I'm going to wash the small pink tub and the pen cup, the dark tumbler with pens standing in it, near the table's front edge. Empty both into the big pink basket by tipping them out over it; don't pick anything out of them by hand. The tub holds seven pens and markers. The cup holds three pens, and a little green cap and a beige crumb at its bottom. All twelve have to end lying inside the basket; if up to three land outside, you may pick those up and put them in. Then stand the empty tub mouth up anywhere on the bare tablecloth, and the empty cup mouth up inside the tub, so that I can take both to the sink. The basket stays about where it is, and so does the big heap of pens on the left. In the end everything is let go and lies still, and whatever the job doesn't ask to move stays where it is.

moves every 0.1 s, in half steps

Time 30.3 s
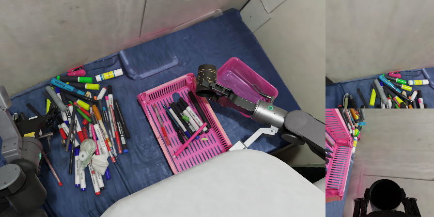C571 R527684328412504547495400500057e624637243 L418675308479561576596497529070e452663185

R545512517447514520490
R543510516449514520490
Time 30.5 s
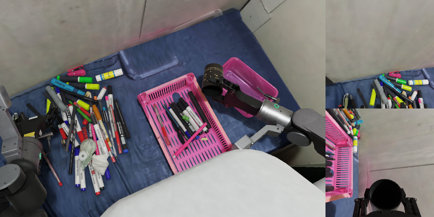C571 R531685330414507551504402520057e625635241 L418675308479561576596497529070e452663185

R544510518449516520490
R545510517449516520490
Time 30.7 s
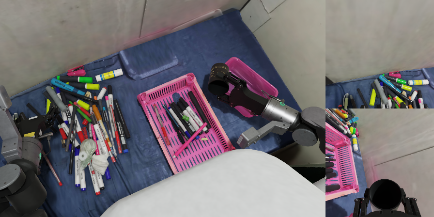C571 R536686332417510555514408538057e626633241 L418675308479561576596497529070e452663185

R543508516449514520490
R542508515449512520490
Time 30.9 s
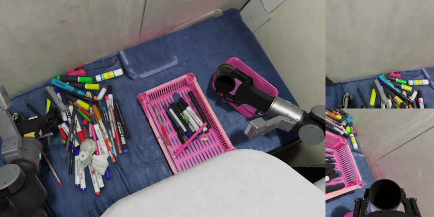C571 R541687335419514557524419553057e628631241 L418675308479561576596497529070e452663185

R542508515449512520490
R542510513447514520490
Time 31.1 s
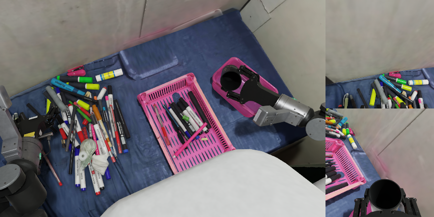C571 R545687337421519559533433566057e630627243 L418675308479561576596497529070e452663185

R541510512447514520490
R541510512449512520490
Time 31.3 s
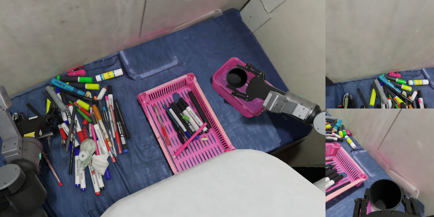C571 R550688339423524559543451576057e632623245 L418675308479561576596497529070e452663185

R542510515450512519490
R543512516448514518490
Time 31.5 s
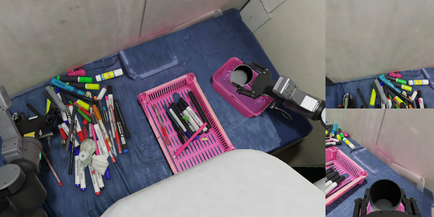C571 R554689341424529558550469581057e633619248 L418675308479561576596497529070e452663185

R540510514452512518490
R536510512455512517490
